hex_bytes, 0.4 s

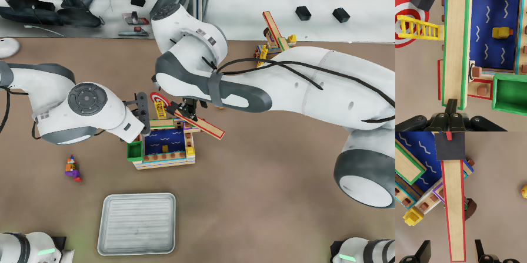R 9 692 426, 22 97 -13, 53 -1 85, 57. L -230 725 396, -5 94 34, 13 34 -93, 0. Camera 904, 0 89 45, 100 -1 0

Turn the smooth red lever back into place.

8008008008008008005647B282185A800800800FFF
